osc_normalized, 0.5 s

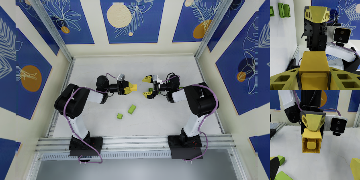R 310 -59 173, 4 100 0, 100 -4 3, 91. L 306 14 171, 1 -100 -1, 5 -1 100, 30. Camera -113 -5 851, 51 0 -86, -2 -100 -1

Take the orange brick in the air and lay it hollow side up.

[0.014, -0.003, -0.043, -0.021, 0.084, 0.032, -0.97, 0.050, -0.027, -0.023, 0.016, 0.027, 0.014, 0.48]
